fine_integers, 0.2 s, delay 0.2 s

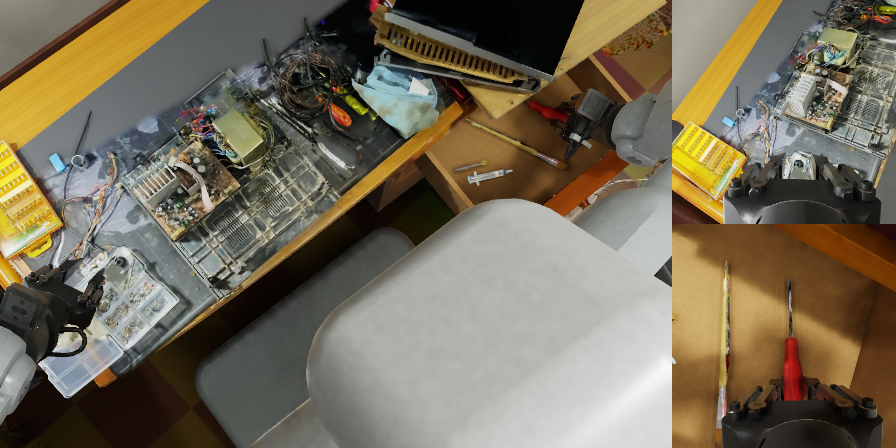R 216 -574 -145, 40 -7 -91, 40 -89 24, 23. L 399 197 202, 34 -39 -86, -87 -47 -13, 31. Camera 97 18 1266, 14 -11 -98, -61 -80 0
21643,-57394,-14455,28473,6754,5717,2300,39877,19657,20173,24535,-15243,7644,3121

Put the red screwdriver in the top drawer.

21734,-57473,-14631,28410,6772,5825,3570,39865,19648,20168,24536,-15247,7660,3168
